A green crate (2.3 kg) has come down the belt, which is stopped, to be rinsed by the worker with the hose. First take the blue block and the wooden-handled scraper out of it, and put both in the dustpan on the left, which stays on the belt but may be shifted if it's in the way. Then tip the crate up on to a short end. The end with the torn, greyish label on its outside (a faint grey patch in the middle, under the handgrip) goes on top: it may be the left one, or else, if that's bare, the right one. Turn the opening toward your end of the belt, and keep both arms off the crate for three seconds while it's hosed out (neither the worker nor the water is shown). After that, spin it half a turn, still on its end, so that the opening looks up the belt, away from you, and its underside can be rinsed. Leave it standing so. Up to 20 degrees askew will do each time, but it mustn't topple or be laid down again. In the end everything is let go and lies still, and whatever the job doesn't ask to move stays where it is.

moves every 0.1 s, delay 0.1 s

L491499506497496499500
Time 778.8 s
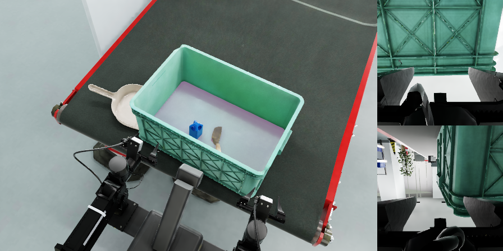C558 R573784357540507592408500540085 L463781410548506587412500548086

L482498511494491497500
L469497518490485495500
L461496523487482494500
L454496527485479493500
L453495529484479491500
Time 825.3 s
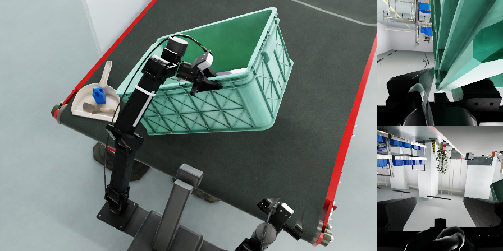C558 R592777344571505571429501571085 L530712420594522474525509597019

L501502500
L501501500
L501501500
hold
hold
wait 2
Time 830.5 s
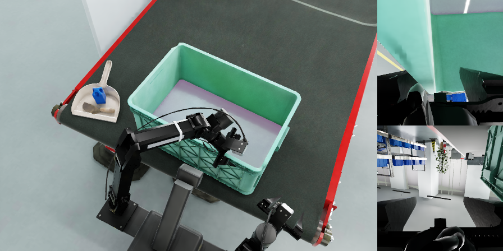C558 R592777344571505571429501571085 L548779385563573473547492588058

L494504480490504503500
L496502488494503502500
L498501493497502501500
L499500496
hold
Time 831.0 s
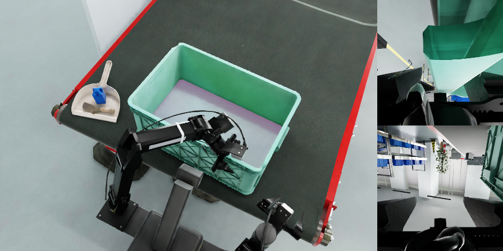C558 R592777344571505571429501571085 L546781379559572464550502586059

hold
hold
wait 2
R491496506497495501500 L492490505
R482492513495490501500 L485480510
R469488522491482502500 L477470515
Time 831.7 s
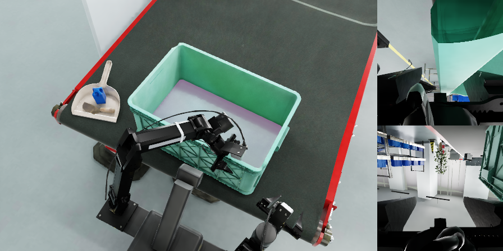C558 R591776345568507573427501568085 L545779380559572463551502586059

R460487527487477502500 L473467515
R455485530485474502500 L469468516499498500500
R454486531484474502500 L468470517499496500500
R453485532484473502500 L459474524500486497500
R453485532484473501500 L452479528500478494500
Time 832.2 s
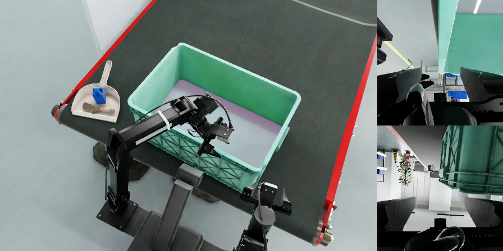C558 R571767359535525590406508534085 L532763388563571467546501589059

R451485533485473501500 L450485528501472492500
R449485535485473501500 L452491526502470491500
R447486536485473500491 L454498524504469491500
R446487537484473500491 L456502523505469490500
R444490537484473500486 L458506521507469490500
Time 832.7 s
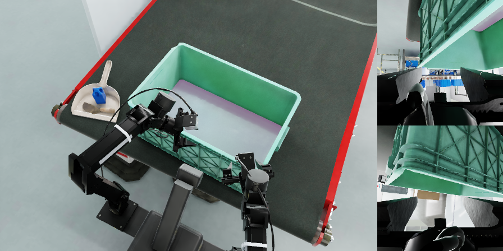C558 R547758377494548588401509488079 L507758398579562500504495600059

R443493538484473500490 L459508521508469490500
R441496539485473499488 L459508521509469489500
R441497539487473499493 L458508521510470488500
R440500539489473498500 L457507520510470488507
R440502539491474498500 L455506519509470487507
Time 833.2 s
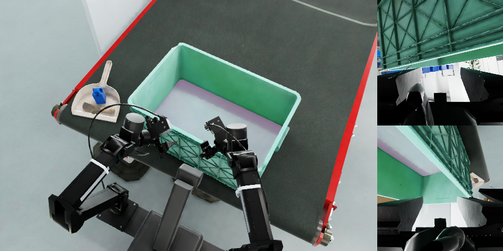C558 R519754398461565565416503447061 L487764405577546544457486589061

R439509536493474498500 L453506518509469487513
R439515534494475498500 L452506517509470487510
R441521529496478498500 L452507517509470487513
R444525524496480499500 L452507516510470487508
R455523518497487500500 L452506515510470487507
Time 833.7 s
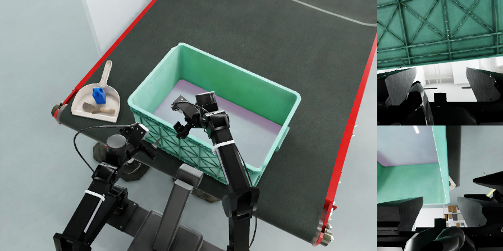C558 R490758417443571542441500419061 L465770411555526580420488559079

R467521512497493500500 L452505515510471487500
R482512506499497500500 L456504512509474488500
R493506501 L461503510508477489500
R499504501 L469501507507482491500
R499503501 L474500505506485493500
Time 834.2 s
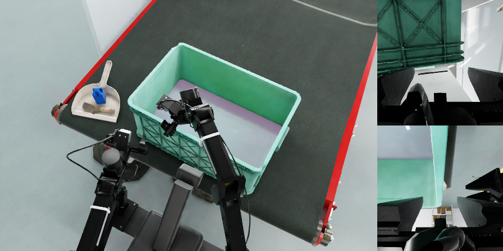C558 R479763420439571535449499414061 L447775416523509597403498523084

R499503501 L484498503505491496500
R499503501 L491496501503494498500
R499504500 L495496500503497498500
R499504500 L495496500502497499500
R500502500 L496497500502498499500
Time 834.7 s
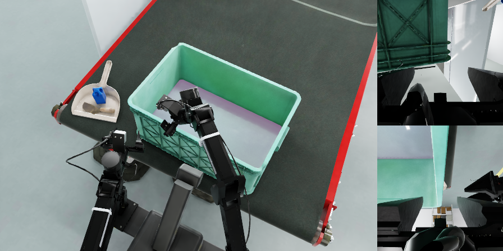C558 R479764421439571535449499414061 L442776417514505599401501514084

L497497500
L497497500
L498499500
hold
hold
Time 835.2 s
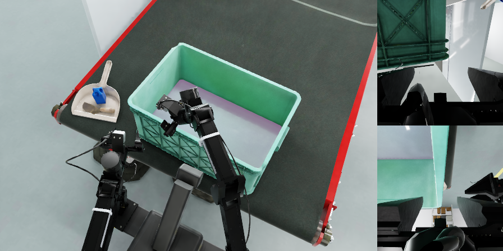C558 R479764421439571535449499414061 L441775417513503599401502513084

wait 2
R493509505
R486518509
R480527514
R477529516
R480525516
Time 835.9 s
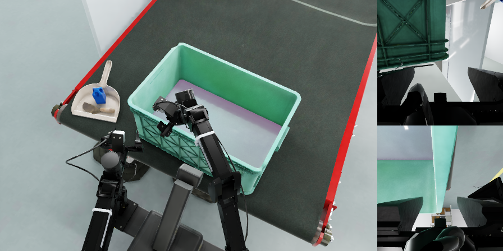C558 R474772424439572534450498413061 L441775417513503599401502513084

R484520514
R488513510
R490510508
R494505505500501499460
R498502503500501499460
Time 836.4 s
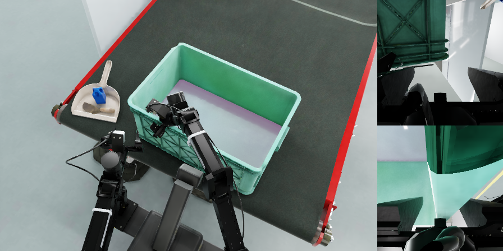C558 R467780429439571534450498413054 L441775417513503599401502513084

R501501500500501499460
R501501500500501499473
R501501501500502499484
R502501501500502499484
R501501501500501499484
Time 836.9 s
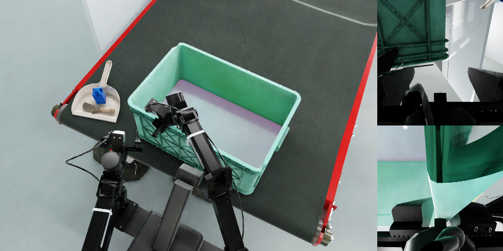C558 R467780429439571534450498413017 L441775417513503599401502513084

hold
hold
hold
hold
R502494499501500501490
R505489498501501502490
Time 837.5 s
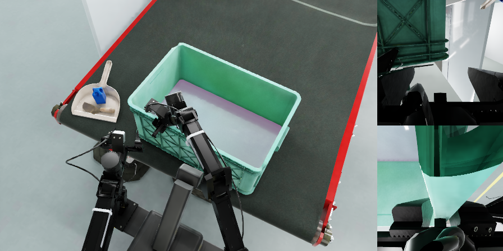C558 R467780429440572534449499414017 L441775417513503599401502513084

R508479498502501504490
R512470498503501505490
R518457499503502506490
R522444501505504508490
R527434505507506510490
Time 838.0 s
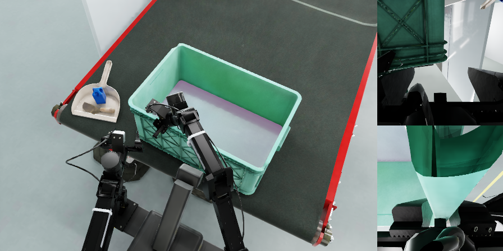C558 R468778427439572533450497414017 L441775417513503599401502513084

R529428511510508510490
R532423513512510511490
R526436514512509509490
R528436515514509509490
R534429512516509511490
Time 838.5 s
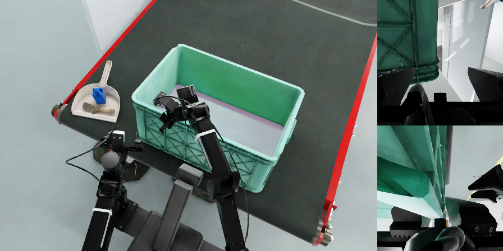C558 R474766425434568532449491415019 L441775417513503599401502513084

R531435512515509510490
R535430511516510511490
R538430511517511511490
R543427507517510513490
R537437509516510510490
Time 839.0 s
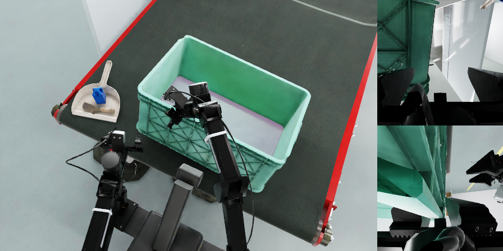C558 R482753423428559537448490415019 L441775417513503599401502513084

R538438510516511510490
R541439508516511510490
R547435505516511512490
R552431505516513513490
R554432507517514514490
